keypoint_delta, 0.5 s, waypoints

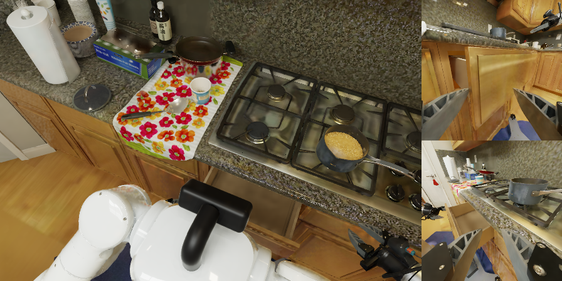R 423 800 231, -41 41 81, 89 0 45, 35. L -70 1023 364, 92 8 37, 38 1 -93, 85. Camera 886, 0 83 56, 100 0 0

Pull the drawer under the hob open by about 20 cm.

R499499500498502498507501501 L491501476498501502502502494
